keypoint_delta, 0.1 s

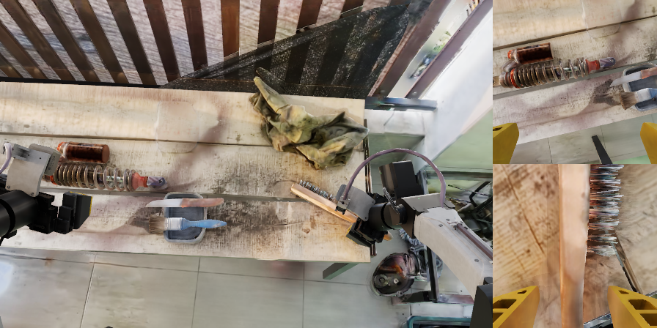R 242 883 220, -30 94 16, 48 0 88, 53. L -349 638 211, 15 83 54, 97 0 -26, 94. Camera 904, -2 92 38, 100 2 0

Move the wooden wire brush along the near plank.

R500502500498499494502501502 L500500500500500500500500500
